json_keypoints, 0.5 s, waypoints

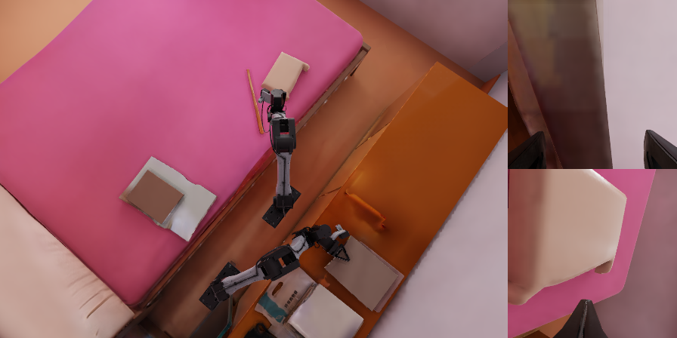R 370 -720 315, 35 -78 -52, 22 -47 86, 0. L -363 -220 384, -100 3 -9, -9 3 100, 63. Camera 56 -87 1728, 12 -15 -98, -79 -62 0
{"right": {"points": [327.4, -626.7, 376.8, 367.6, -715.5, 306.1, 372.1, -724.9, 323.2]}, "left": {"points": [-244.0, -223.5, 394.6, -367.2, -219.0, 425.0, -359.6, -221.1, 342.1]}}

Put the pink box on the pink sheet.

{"right": {"points": [325.7, -627.0, 376.1, 367.2, -715.4, 305.6, 371.8, -724.6, 322.8]}, "left": {"points": [-243.5, -223.7, 384.1, -367.4, -224.4, 412.5, -358.0, -223.1, 328.8]}}
